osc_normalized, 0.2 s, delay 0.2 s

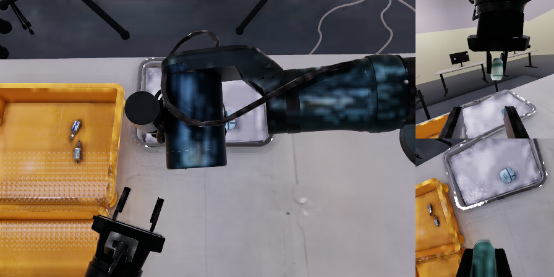R 389 29 277, 31 9 -94, -31 -93 -19, 22. L 277 102 248, 93 -33 17, -30 -93 -20, 47. Camera 131 -6 860, 39 -1 -92, -1 -100 0

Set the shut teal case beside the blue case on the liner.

[0.035, 0.042, -0.006, 0.027, -0.013, 0.028, 1.00, 0.000, 0.000, 0.000, 0.000, 0.000, 0.000, -1.00]
